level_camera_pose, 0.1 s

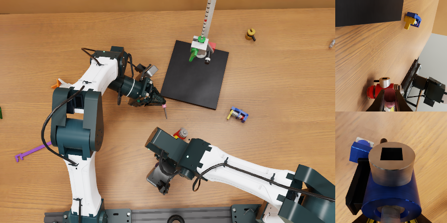R 4 854 146, -24 95 19, -78 -30 54, 28. L -17 838 314, 84 49 -23, 49 -87 -4, 11. Camera 928, 0 95 32, 100 0 0
R501714287476595519422470554028 L496709328584549477549413496011

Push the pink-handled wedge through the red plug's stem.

R501713287476595519422470554000 L500708327585546475547412498000
